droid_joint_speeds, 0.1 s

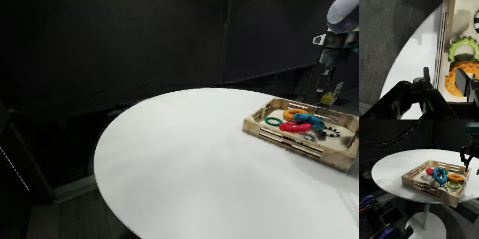R joints 1 19 -24 -111 8 128 -42, 572 -223 103, 0 0 -100, -28 96 0, 40. Camera 287 553 369, 77 -41 -49, -49 -87 -4

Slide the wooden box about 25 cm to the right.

[-0.02, -0.01, 0.02, -0.01, 0.00, 0.01, 0.00, 0.55]
